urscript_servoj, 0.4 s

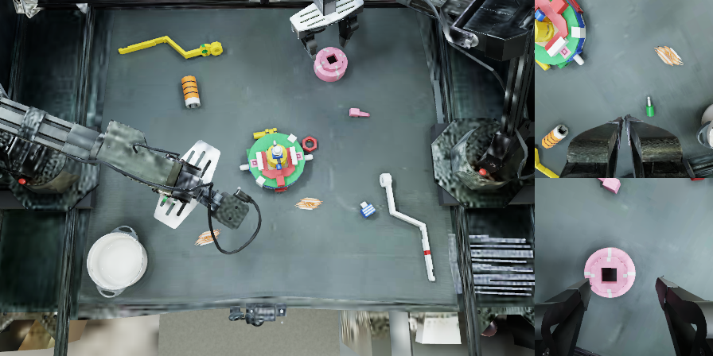R joints -41 26 -7 7 83 23, 247 -139 99, -24 -10 -97, -42 91 1, 66. L joints -19 1 13 8 77 9, -76 136 169, 14 -2 -99, -85 50 -13, 0. Camera -264 -1 990, 24 0 -97, -1 -100 0
servoj([-0.7217, 0.4465, -0.1138, 0.1276, 1.4571, 0.4017]) # right
rq_move(2) # right
servoj([-0.3313, 0.0255, 0.2340, 0.1386, 1.3368, 0.1602]) # left
rq_move(255) # left

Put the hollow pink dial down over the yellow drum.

servoj([-0.7652, 0.4723, -0.0575, 0.1224, 1.3825, 0.3629]) # right
rq_move(0) # right
servoj([-0.1935, -0.2133, 0.4845, 0.1052, 1.2427, 0.0079]) # left
